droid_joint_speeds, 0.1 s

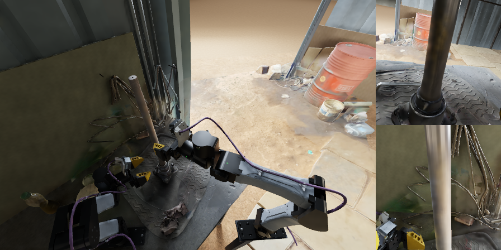R joints 61 79 76 -2 12 3, 246 74 403, 64 76 -9, 76 -65 -3, 92. L joints 14 74 10 61 75 -9, 256 209 172, 49 -87 -1, -85 -48 21, 92. Camera -126 -5 871, 67 -1 -74, -5 -100 -3

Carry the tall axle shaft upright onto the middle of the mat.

done
